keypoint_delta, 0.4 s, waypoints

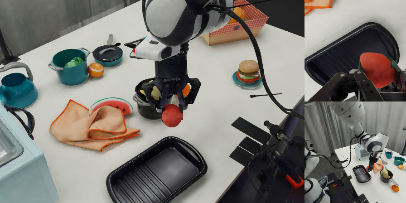R 49 541 537, 5 96 -27, 99 -1 12, 41. Camera 680, 0 68 74, 100 0 0

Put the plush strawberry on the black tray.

R501526450535500506456502496
